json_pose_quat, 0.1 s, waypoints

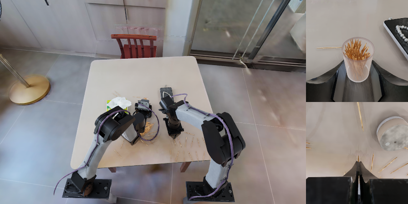R 256 -124 28, 8 0 -100, 24 -97 2, 1. L 461 34 26, 99 -13 1, -13 -99 -1, 41. Camera -101 -18 869, 57 1 -82, 2 -100 1
{"right": {"position": [0.256, -0.124, 0.028], "rotation": [0.006, 0.992, 0.119, 0.038], "gripper": 0.001}, "left": {"position": [0.461, 0.034, 0.026], "rotation": [0.042, 0.703, -0.051, 0.708], "gripper": 0.041}}

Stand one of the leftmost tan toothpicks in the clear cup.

{"right": {"position": [0.256, -0.121, 0.046], "rotation": [-0.001, 0.991, 0.123, 0.042], "gripper": 0.000}, "left": {"rotation": [0.043, 0.704, -0.052, 0.707], "gripper": 0.033}}
